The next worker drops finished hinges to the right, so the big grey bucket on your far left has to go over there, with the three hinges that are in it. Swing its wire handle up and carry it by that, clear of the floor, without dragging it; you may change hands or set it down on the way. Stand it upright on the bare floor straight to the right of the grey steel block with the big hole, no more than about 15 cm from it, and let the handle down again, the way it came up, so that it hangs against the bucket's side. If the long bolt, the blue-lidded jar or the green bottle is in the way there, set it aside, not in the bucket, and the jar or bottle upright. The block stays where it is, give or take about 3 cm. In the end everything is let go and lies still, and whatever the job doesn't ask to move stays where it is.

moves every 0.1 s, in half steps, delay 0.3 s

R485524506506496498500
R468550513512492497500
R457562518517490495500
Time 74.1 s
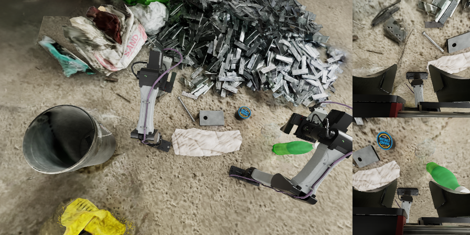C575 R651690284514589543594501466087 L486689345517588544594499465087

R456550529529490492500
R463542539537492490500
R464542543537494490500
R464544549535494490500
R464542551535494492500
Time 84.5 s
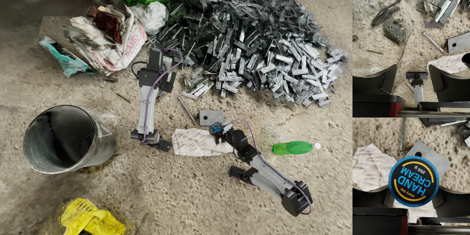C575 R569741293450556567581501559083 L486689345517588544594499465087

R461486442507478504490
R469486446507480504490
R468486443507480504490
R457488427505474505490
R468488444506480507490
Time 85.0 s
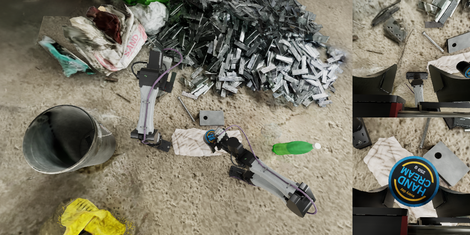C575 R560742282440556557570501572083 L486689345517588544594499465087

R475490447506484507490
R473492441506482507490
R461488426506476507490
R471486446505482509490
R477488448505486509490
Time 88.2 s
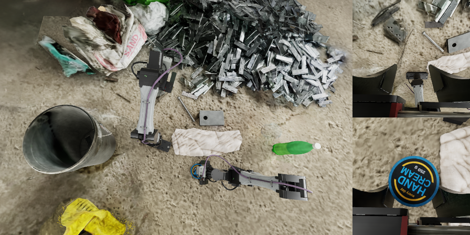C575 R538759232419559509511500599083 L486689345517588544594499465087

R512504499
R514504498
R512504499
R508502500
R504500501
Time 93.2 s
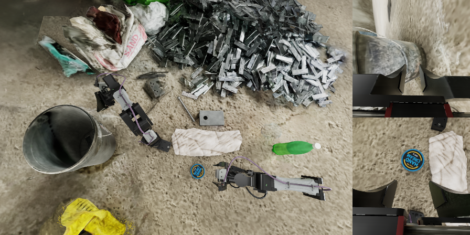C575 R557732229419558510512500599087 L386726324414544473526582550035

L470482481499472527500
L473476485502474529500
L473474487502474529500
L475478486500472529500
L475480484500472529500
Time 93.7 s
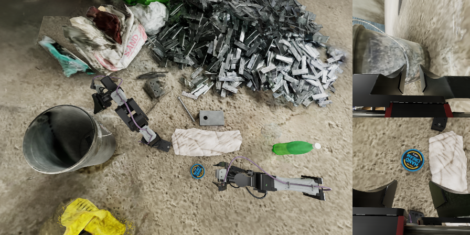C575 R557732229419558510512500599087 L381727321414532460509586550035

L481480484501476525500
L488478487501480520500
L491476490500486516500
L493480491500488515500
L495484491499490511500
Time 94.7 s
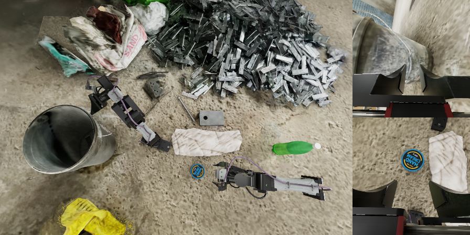C575 R557732229419558510512500599087 L376725319416519448489586550035

hold
L503504497
L501504498
hold
hold
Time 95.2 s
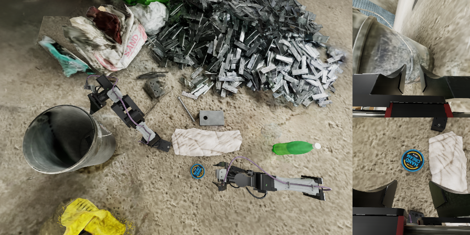C575 R557731229419558510512500599087 L376724319417517447485585550035

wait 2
L487508483498506501500
L477514471496508501500
L474516466496510501500
L467498478504510505500
L467484493508512508500
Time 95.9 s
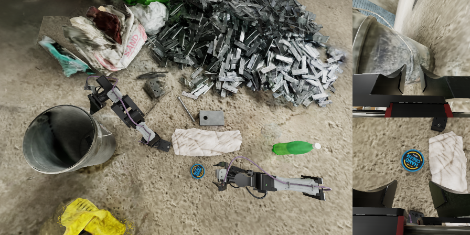C575 R557731229419558510512500599087 L376724318417517446486586549035

L470484498508512508500
L478488494508510506500
L481492491505508505490
L482494486505506505490
L483496482505504503494
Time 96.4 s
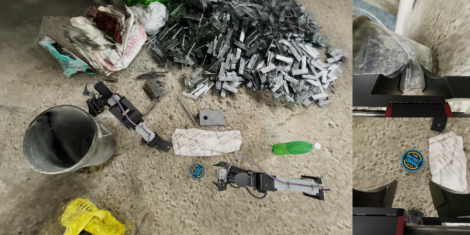C575 R557731229419558510512500599087 L371729311417516447488588545035

L485500481503504503500
L486500481
L491500482
L491500482
L491500482
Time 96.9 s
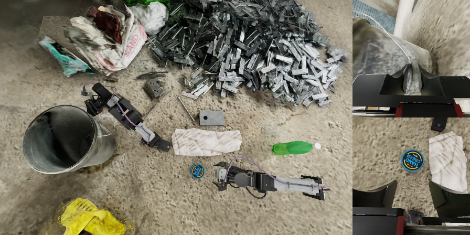C575 R557731229419558510512500599087 L369729311415515449487587548025

L493500481
L493500481
L493502481
L493502483
L496500485
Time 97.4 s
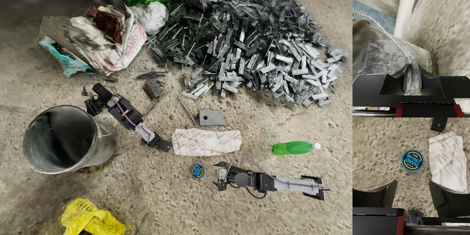C575 R557731229419558510512500599087 L368729311415515450488587547025

L500500485
L503500489
L505500488
L506500490
L506500490
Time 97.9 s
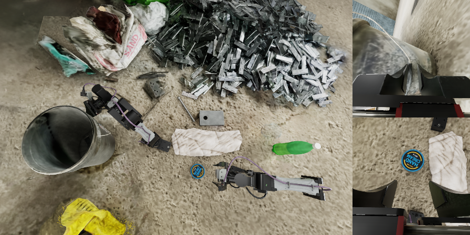C575 R557731229419558510512500599087 L367729310414515452488586549025

L506500490
L506500490
L506500490
L506500490
L506500490
L506500490
L506500490498496499475
L506500490498496499475
L505498496499498498489
L506504500496500495495
L507504502496500495495
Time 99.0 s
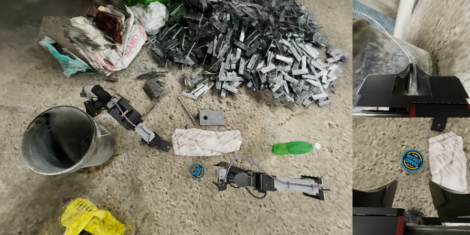C575 R557731229419558510512500599087 L367729309414515450486586549009

L505504503497500497495
L504504501
L504504501
L504504501
L504504501
L504504501
L504504501
L504504501
L504504501
L504502501
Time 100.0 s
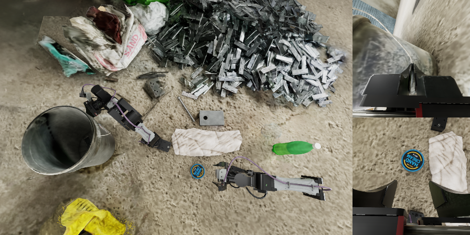C575 R557731229419558510512500599087 L367728309415514450485585550006

L504502501
L504502501
L504502501
L504502501
L505498509
L505492517499500498495
L510484535
L518476551500504500495
L526462572501506502495
L533448590499510504495
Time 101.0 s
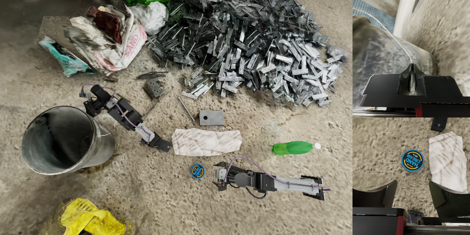C575 R557731229419558510512500599087 L367728309415515449486586550006

L537428604499512504495
L535414611502512506495
L532398607503512503495
L530386602500510500495
L523380583495514495515
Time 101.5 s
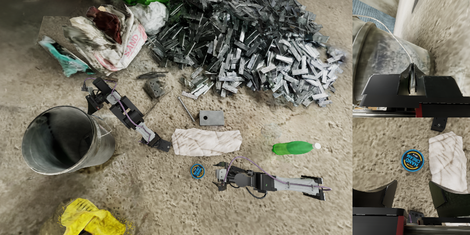C575 R557731229419558510512500599087 L371725316416516449488587548007

L520380565487520491515
L525384547483526490512
L532380547483534492500
L539356537489538499500
L544330531498542507500
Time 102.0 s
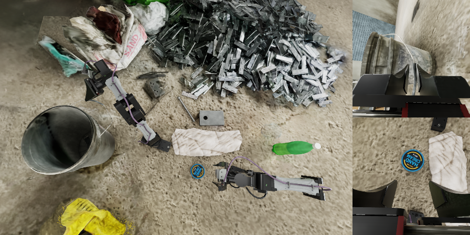C575 R557731229419558510512500599087 L377705334412519456498590543020

L532354524506530513500
L527360513509524516500
L523370514511520516500
L526358505513516517500
L532334489518512520500
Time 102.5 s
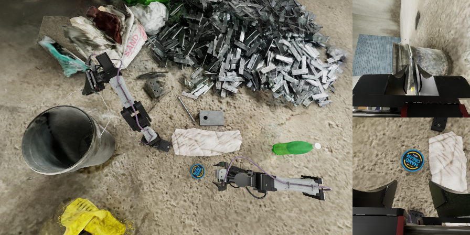C575 R557731229419558510512500599087 L384686334407520468511596526021

L528358490522510521500
L530368473520506521500
L527378463515504519500
L519378455513500517500
L512372445515498519500
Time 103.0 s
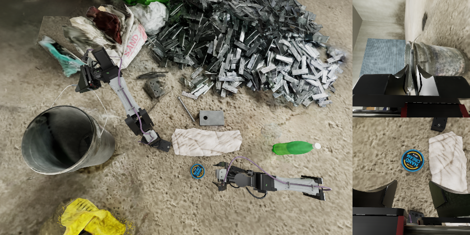C575 R557731229419558510512500599087 L387668329406516470510598520021

L505382443518496520500
L498396447518498520500
L496412462518500520480
L494422472520504519480
L494428477518506520485
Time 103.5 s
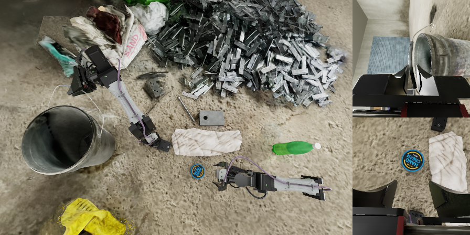C575 R557731229419558510512500599087 L389654318407512465508599513021

L493434481508510514488
L489436476499512513489
L488438470492514510490
L481438460482514511491
L474436451474514511492
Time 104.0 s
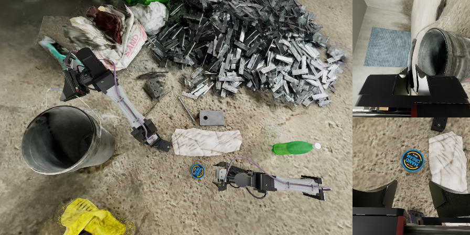C575 R557731229419558510512500599087 L387647309409507458499598520011

L476450473475516507493
L472458483468516505494
L469466492464516504495
L468468490461518502495
L469472502465518499495
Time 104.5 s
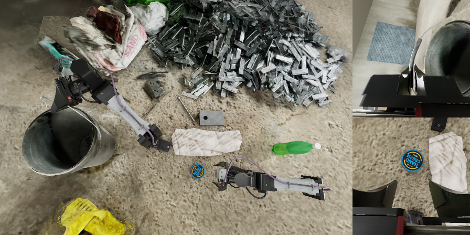C575 R557731229419558510512500599087 L386639295411499454490598518007

L471478508465518499495
L470482512465518499495
L471482514465518499495
L473484514466518497495
L474486520468518496495
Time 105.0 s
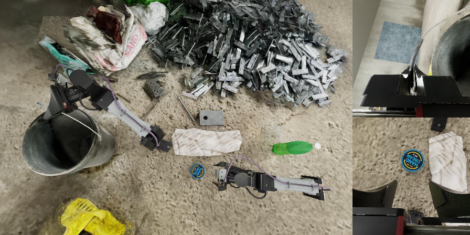C575 R557731229419558510512500599087 L384636288413492452486599509006

L476488519470518496495
L476490519470516496495
L476490519468516498495
L477492523472516495495
L481492528474516495495
